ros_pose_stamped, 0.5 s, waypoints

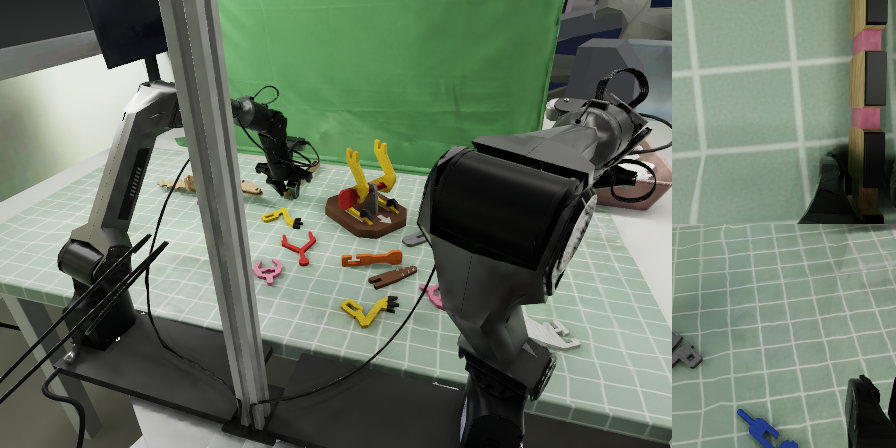R 279 -369 227, 75 -8 -66, -10 -100 0, 15. L 505 191 13, 37 -3 -93, -8 -100 0, 30. Camera -390 -207 531, 81 25 -54, 29 -96 0
right_pose: {position: {x: 0.2788, y: -0.3688, z: 0.2273}, orientation: {x: 0.911, y: -0.044, z: 0.410, w: 0.022}}
right_gripper: {position: 0.0152}
left_pose: {position: {x: 0.5053, y: 0.1913, z: 0.0130}, orientation: {x: 0.981, y: -0.039, z: 0.188, w: 0.006}}
left_gripper: {position: 0.0304}

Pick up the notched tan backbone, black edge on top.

right_pose: {position: {x: 0.2788, y: -0.3688, z: 0.2272}, orientation: {x: 0.911, y: -0.044, z: 0.410, w: 0.022}}
left_pose: {position: {x: 0.5090, y: 0.1943, z: 0.0130}, orientation: {x: 0.980, y: -0.033, z: 0.194, w: 0.008}}
left_gripper: {position: 0.0317}
